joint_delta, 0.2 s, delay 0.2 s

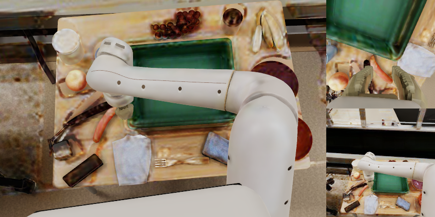R joints -8 48 71 84 -47 78 -38, 525 49 131, 5 -3 -100, -97 -25 -4, 47. Camera 134 -12 1250, 31 -4 -95, -13 -99 0

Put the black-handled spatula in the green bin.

R530512499487496502510501
